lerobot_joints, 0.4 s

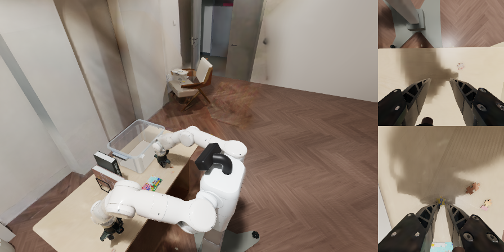R joints 2 -88 -83 -41 -99 -1 -52, 538 -188 12, 0 0 -100, -100 -4 0, 18. L joints -32 -62 91 -84 26 -36 2, 420 361 72, 0 0 -100, -8 100 0, 39. Camera -158 501 1169, 43 -67 -61, -84 -54 0
{"right_j1.pos": 2.4, "right_j2.pos": -88.2, "right_j3.pos": -82.6, "right_j4.pos": -41.3, "right_j5.pos": -98.5, "right_j6.pos": -1.3, "right_j7.pos": -51.6, "right_grip.pos": 21, "left_j1.pos": -32.0, "left_j2.pos": -61.6, "left_j3.pos": 91.4, "left_j4.pos": -84.4, "left_j5.pos": 25.8, "left_j6.pos": -36.2, "left_j7.pos": 2.2, "left_grip.pos": 45}

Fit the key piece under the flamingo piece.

{"right_j1.pos": 11.9, "right_j2.pos": -87.8, "right_j3.pos": -79.6, "right_j4.pos": -56.8, "right_j5.pos": -90.7, "right_j6.pos": -13.9, "right_j7.pos": -44.9, "right_grip.pos": 17, "left_j1.pos": -32.0, "left_j2.pos": -61.6, "left_j3.pos": 91.4, "left_j4.pos": -84.4, "left_j5.pos": 25.8, "left_j6.pos": -36.2, "left_j7.pos": 2.2, "left_grip.pos": 46}
